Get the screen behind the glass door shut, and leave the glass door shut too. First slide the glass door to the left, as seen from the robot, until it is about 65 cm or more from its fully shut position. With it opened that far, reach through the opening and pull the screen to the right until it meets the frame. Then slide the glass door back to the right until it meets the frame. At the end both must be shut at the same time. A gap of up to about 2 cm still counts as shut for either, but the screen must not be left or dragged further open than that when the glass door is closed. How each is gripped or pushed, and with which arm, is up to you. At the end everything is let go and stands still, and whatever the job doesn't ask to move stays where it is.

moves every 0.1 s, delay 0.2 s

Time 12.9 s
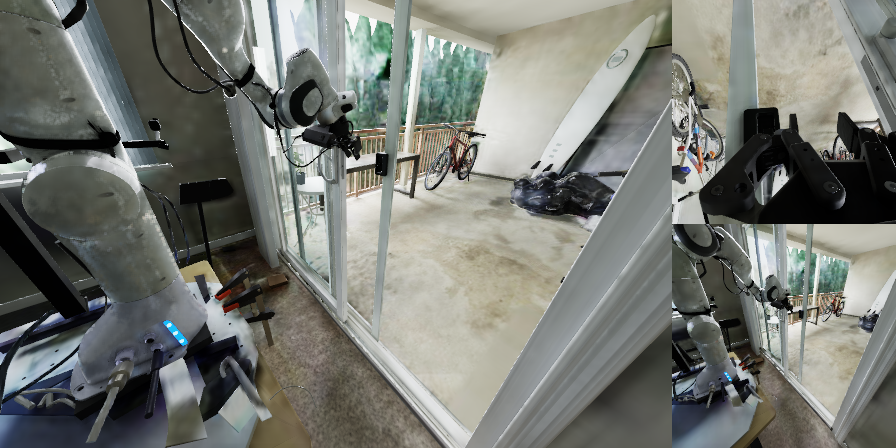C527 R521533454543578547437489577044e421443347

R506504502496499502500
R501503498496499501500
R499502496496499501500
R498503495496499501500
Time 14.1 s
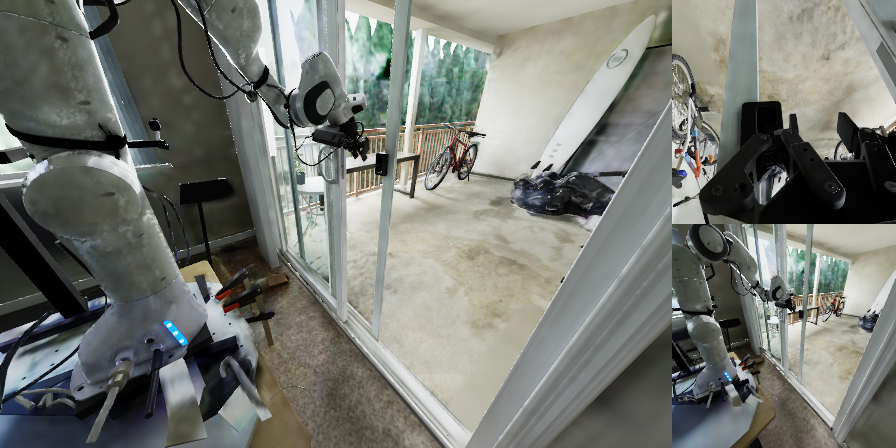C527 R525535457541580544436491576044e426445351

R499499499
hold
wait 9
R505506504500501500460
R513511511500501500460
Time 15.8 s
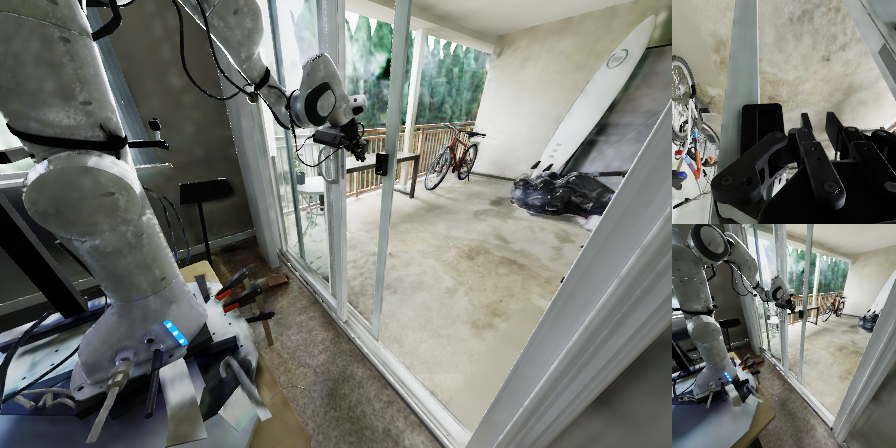C527 R527537458541580543436491576013e428446354

R532515520
R529508515
R527504508
R528502504500501497500
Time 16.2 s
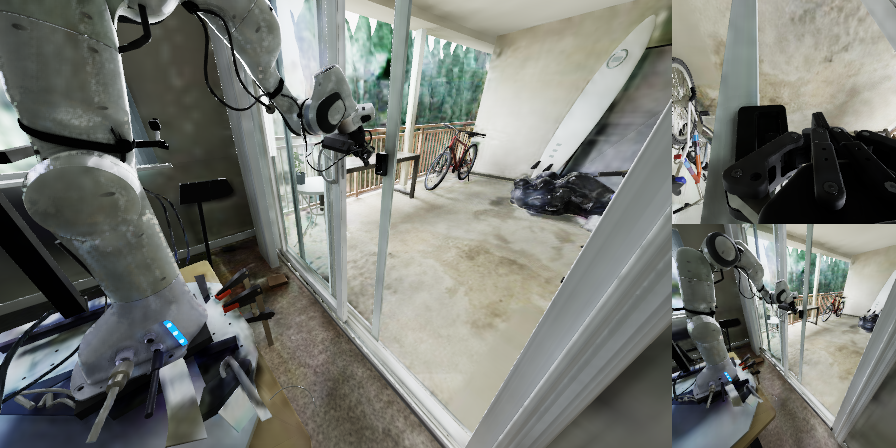C527 R534542462541581543437491577000e433449358

R531502495499501497500
R534502489499501497500
R539503481498501497500
R546503473498502496500
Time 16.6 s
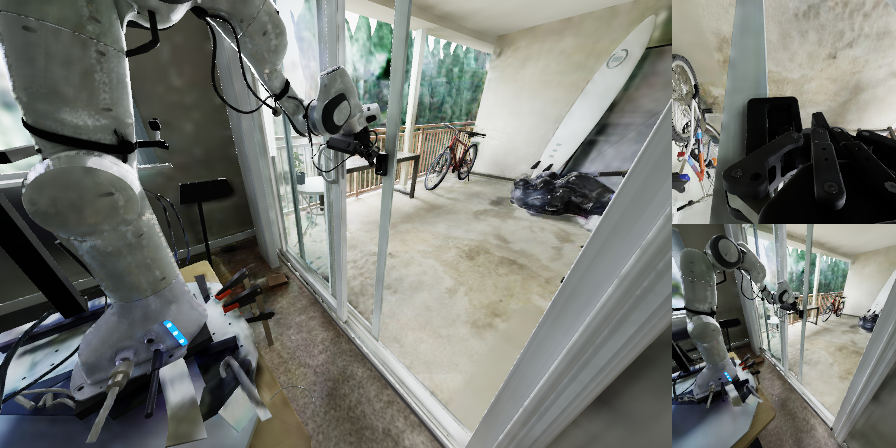C527 R538542461542580542437492578000e435450359

R552502466497503496500
R555502463497504496500
R555502462497504496500
R554502462497504496500
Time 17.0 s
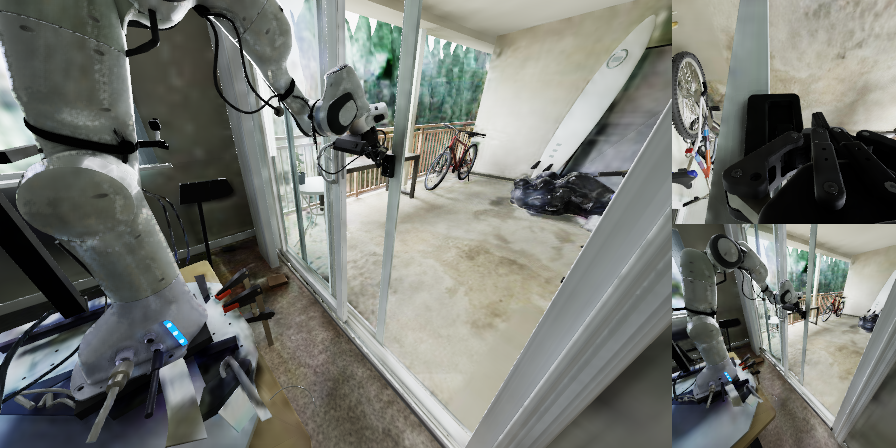C527 R546542452545580539439496579000e437450358

R551502462497503496500
R550502462498503496500
R549501462498503495500
R549501461498504495500
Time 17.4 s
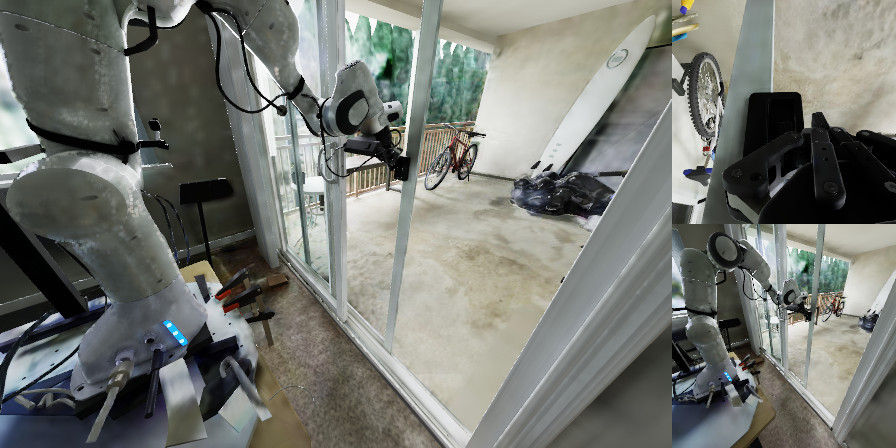C527 R555543440547581535441500581000e439451355

R550501462499504495500
R551501462499504495500
R552501462499504495500
R553501462499504495500
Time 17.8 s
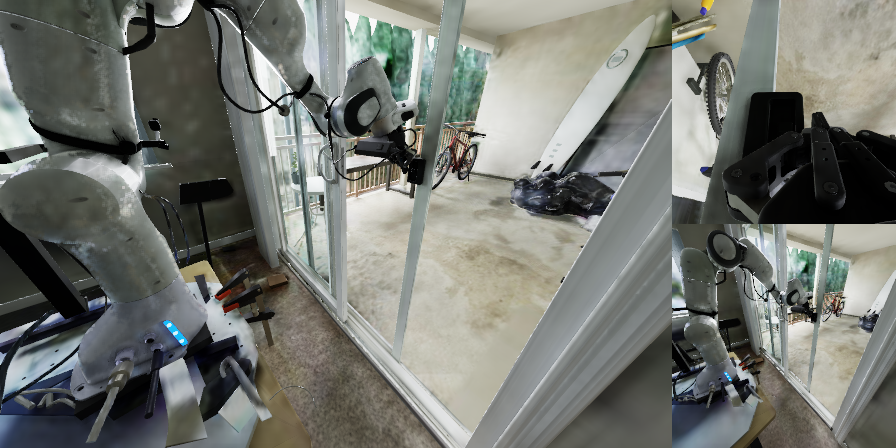C527 R564543429550581531444503582000e441451353

R553501463499504495500
R554501463498503495500
R554501463498503495500
R555501464498503495500
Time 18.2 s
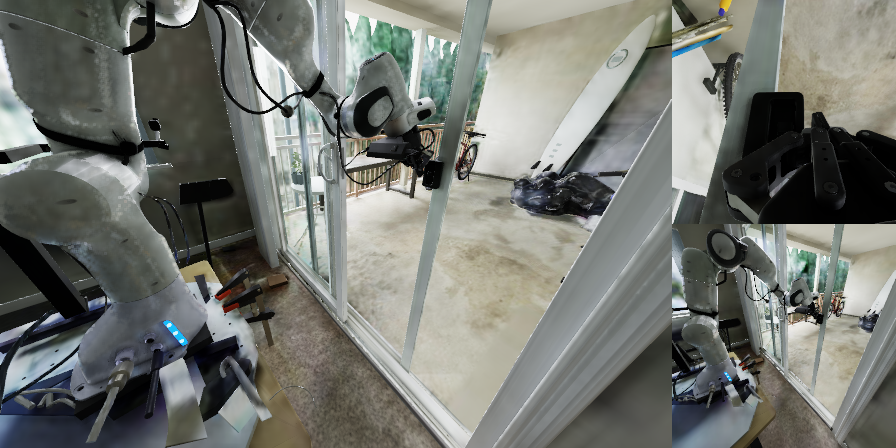C527 R572543417552581527446506584000e444451351

R554501463498503495500
R553501463498503495500
R553501463499503495500
R553502463499503495500
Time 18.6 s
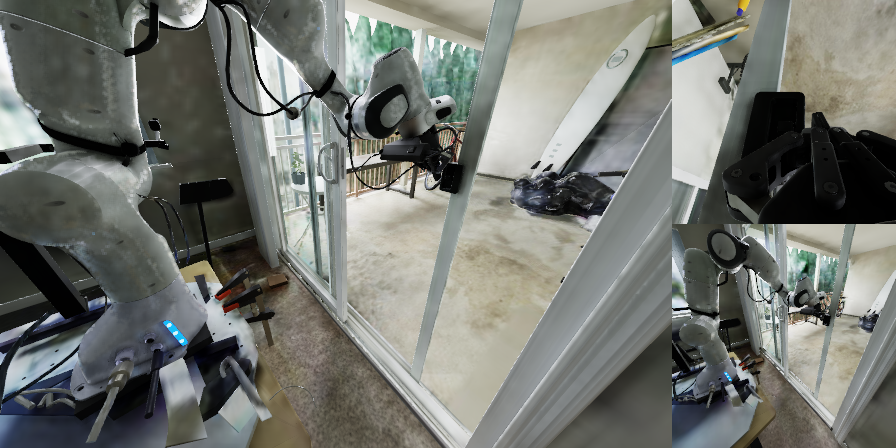C527 R581543405555581523449510585000e447453349

R553502462498503495500
R553502462498503495500
R553502463498503495500
R553502462498503495500
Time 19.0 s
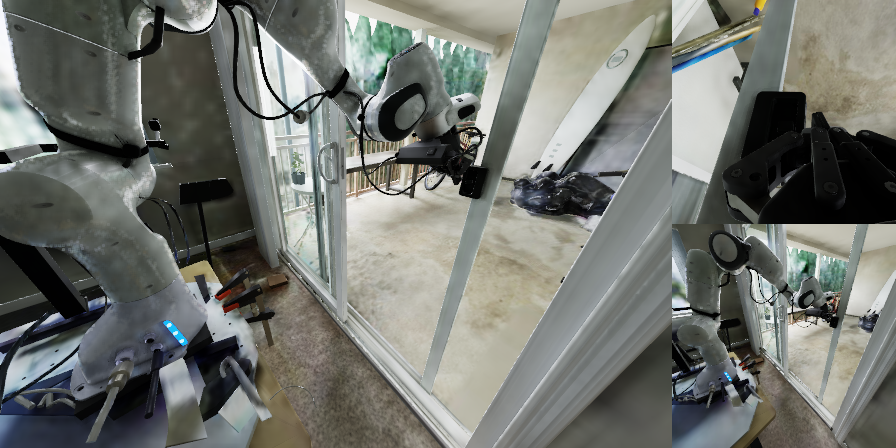C527 R588543395557580520451513586000e450454347

R553502462498503495500
R552502462498503495500
R552502461498503495500
R552502461497502496500
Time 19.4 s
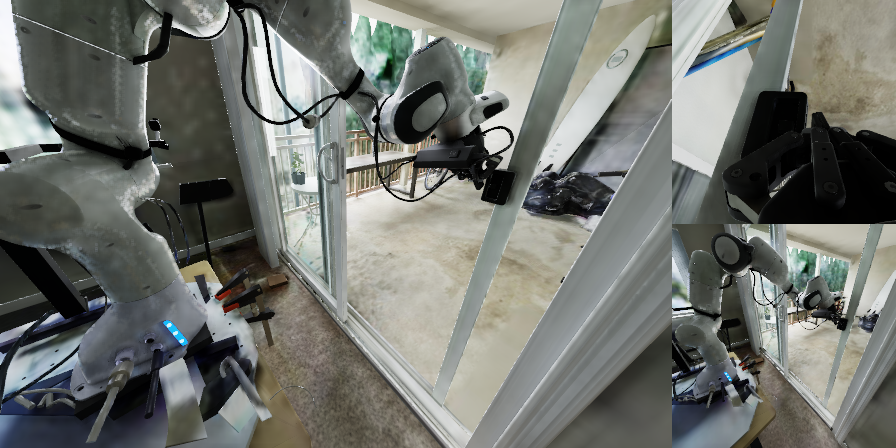C527 R598543382559579515454517587000e455457345

R552502463497502496500
R551502465498502496500
R544502475499501496500
R541502479499501496500
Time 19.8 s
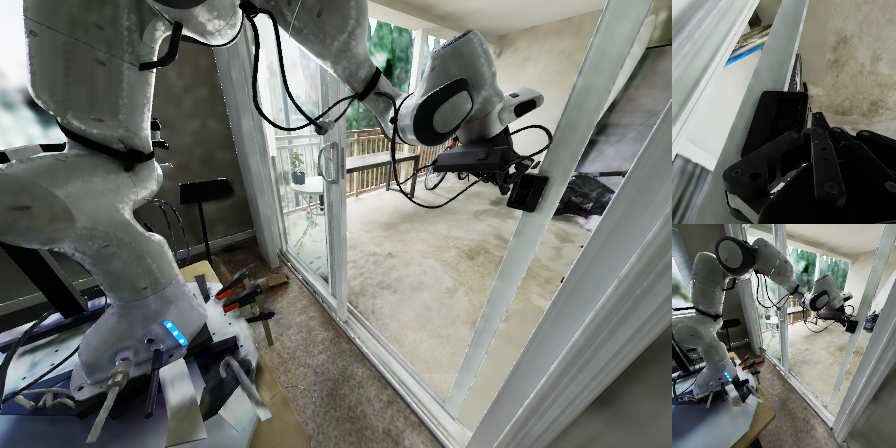C527 R606542370560579511456521588000e459460343

R538502484499501496500
R535502488500501496500
R534502490500500496500
R532503491500500496500
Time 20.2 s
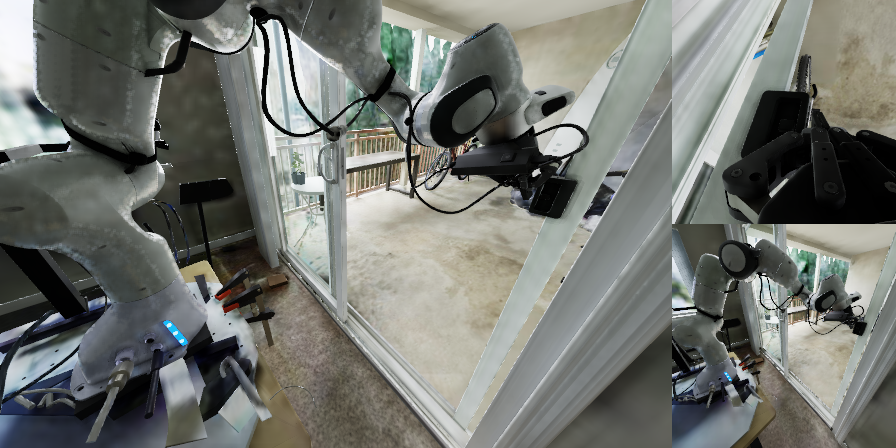C527 R611542363560579509458523588000e462463341

R530503492500500496500
R529503493501500496500
R526503496501500496500
R525503496501500496500
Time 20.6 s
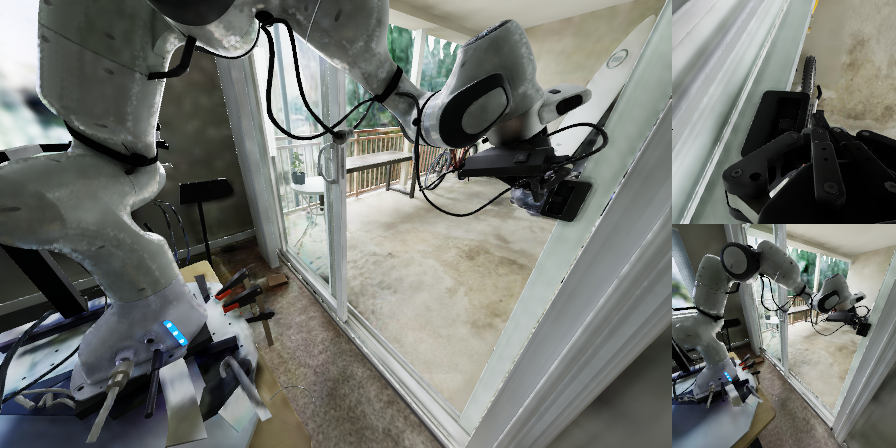C527 R614542360561579508458524588000e464464341

R525503496501500496500
R525503495501500496500
R524503496501500496500
R524503496501500496500
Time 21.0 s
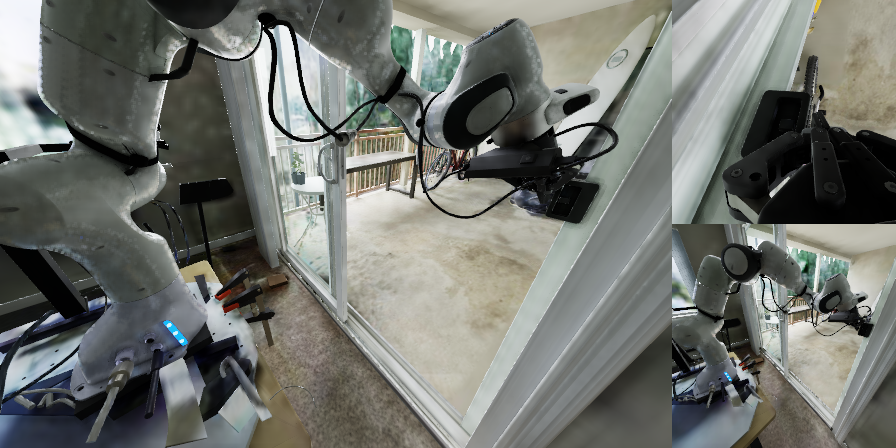C527 R615542358561579507458524587000e465465340

R523503495501500496500
R522503495501500496500
R500500500500500500500
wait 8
R485501509501499499540
R469501517502499499540
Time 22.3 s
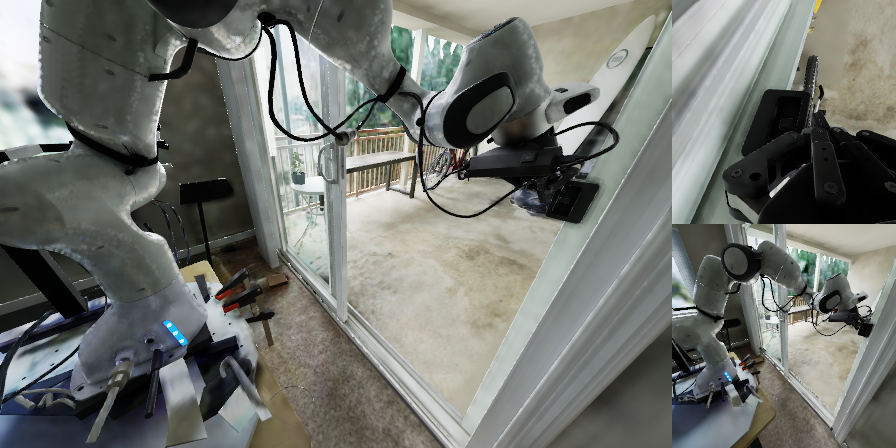C527 R615542358561579507458524587000e464464340

R447499531504498498540
R429496540506498496540
R416494548506498497534
R409495552507498498525
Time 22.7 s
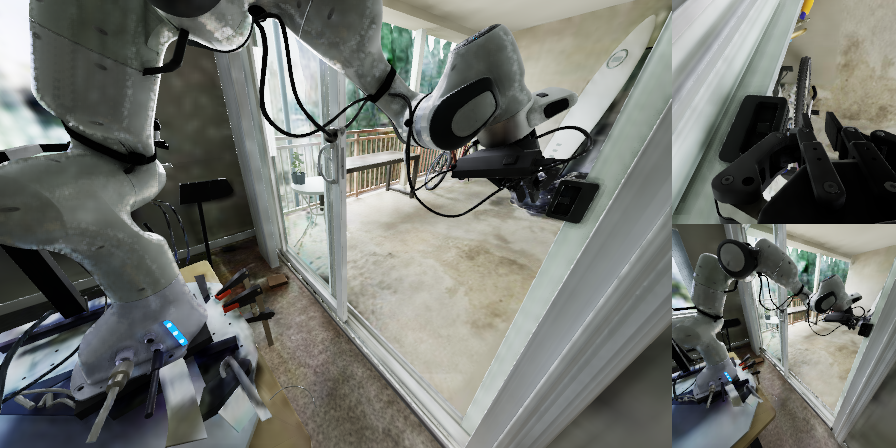C527 R606543366561579511456522587029e458460341

R407495554507497500516
R409495553507497500508
R411495552507496501500
R413494551507496500500
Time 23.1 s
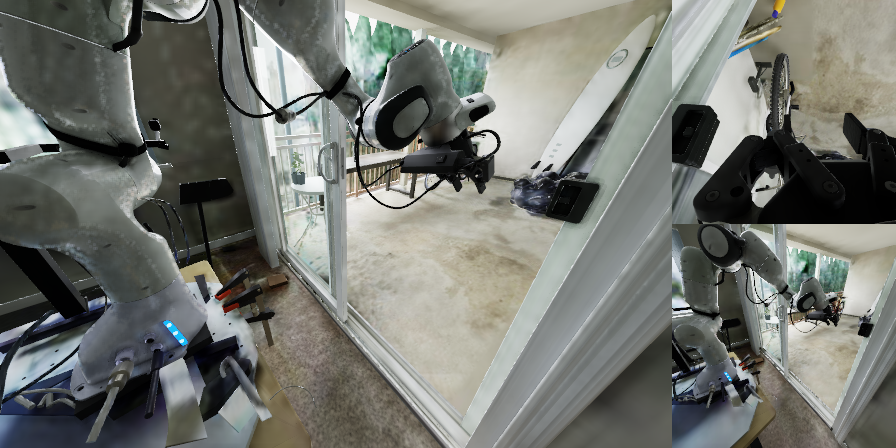C527 R581543385559579519451516586055e444450343

R415494552507496501500
R417494552507495501500
R418494553507494501500
R420493554508494501500
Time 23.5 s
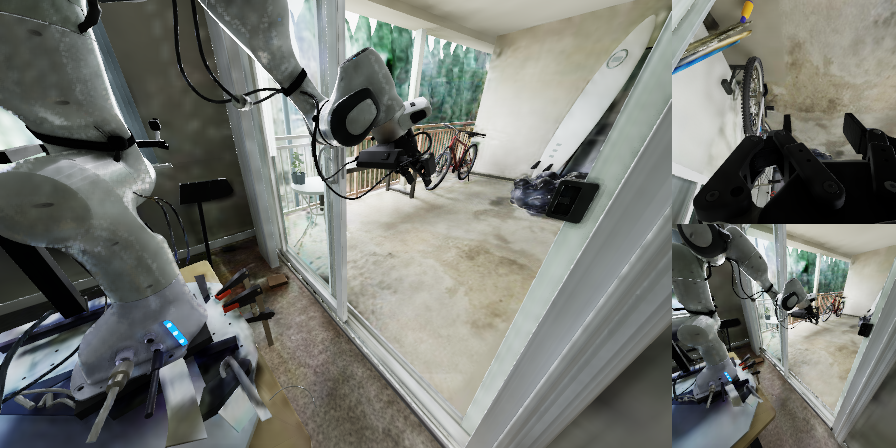C527 R559544400555580526446510584055e432445343

R421493554508494501500
R422493554508494502500
R424492555508493502500
R425492556509493503500
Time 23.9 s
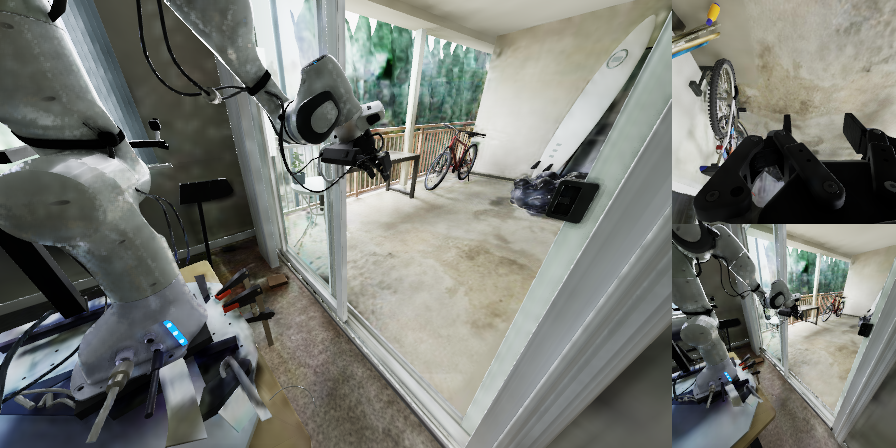C527 R531544421548580535437504578055e419442342

R428492559509492503500
R430492562508492503500
R434492566508492503500
R438493569508493504500
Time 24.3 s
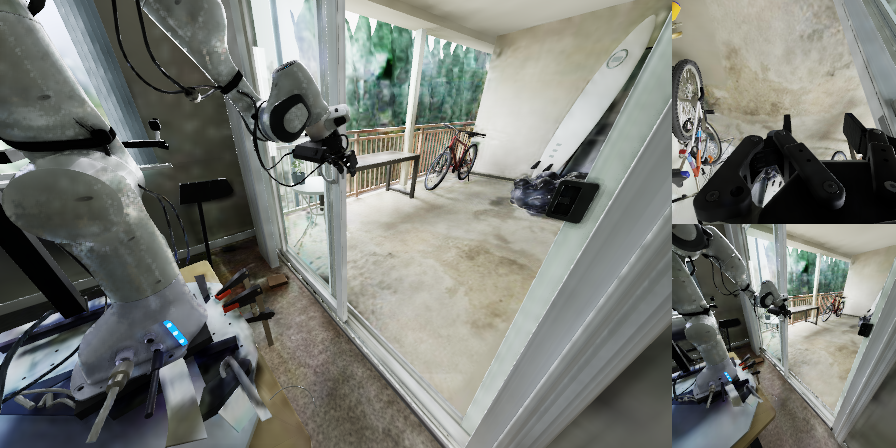C527 R507544439540581544429497570055e412441341

R444493571507493505500
R450493575507494505500
R467496571506496505500
R482501566505497504500
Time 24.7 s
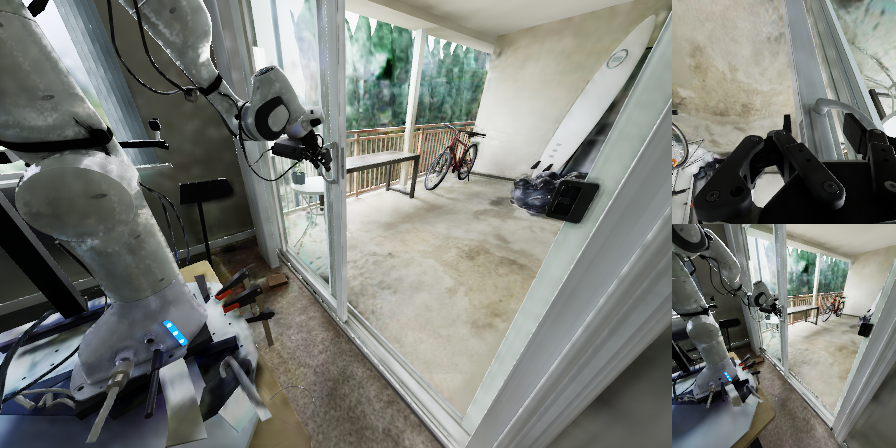C527 R485543457532580551423492563055e410441343

R502508558504499504500
R516512554503501503500
R524514549503502502500
R527514545503502502500
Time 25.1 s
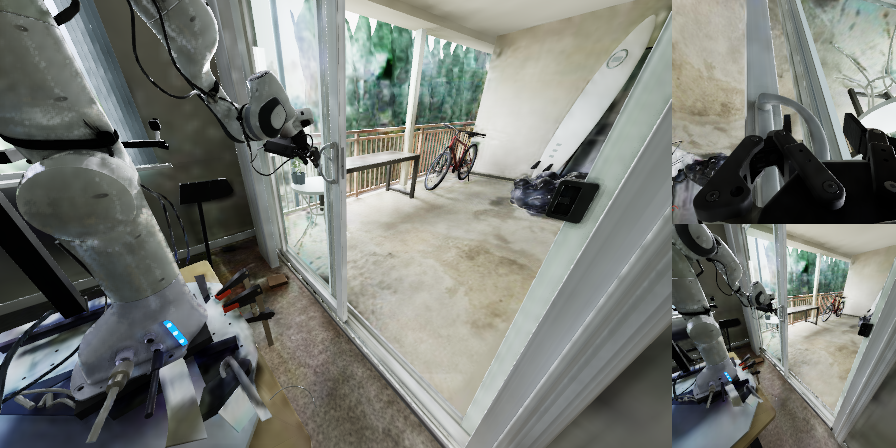C527 R478544472528580554420488559055e415443349

R522510535503502502500
R515505527503501502500
R510500520
R507497515
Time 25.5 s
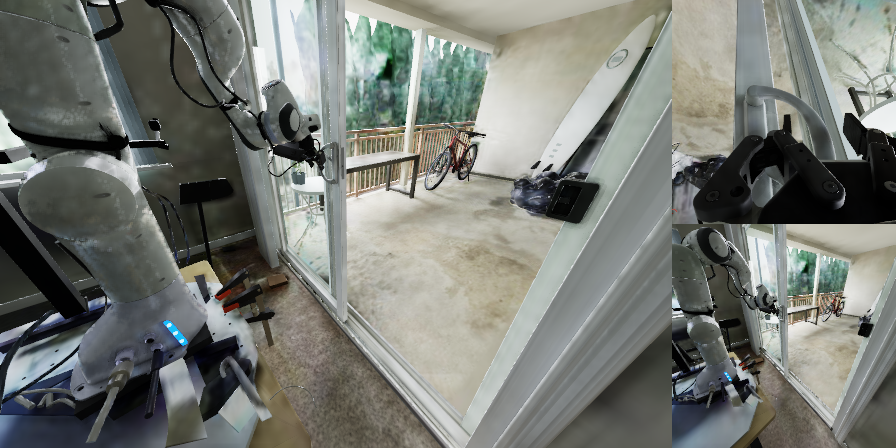C527 R483548480528580554421487560055e423445356

R506496513
R505497511
R505498510
R504500507
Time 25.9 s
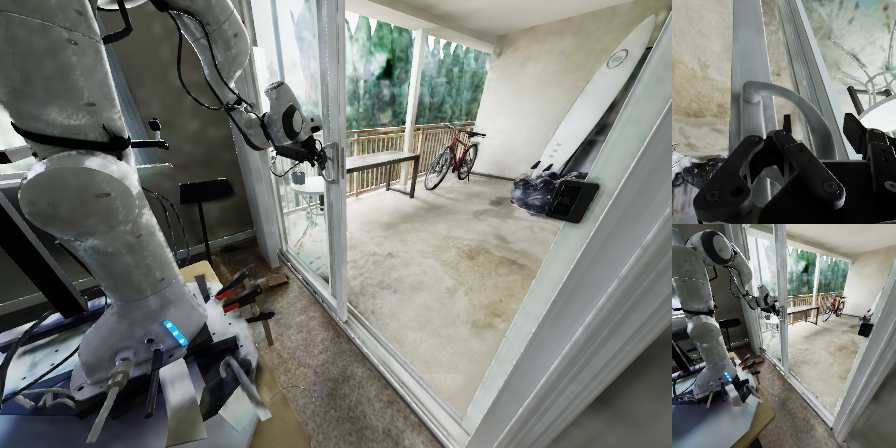C527 R484547482527579554421486560055e425446357

R503501504
R502501502
hold
hold
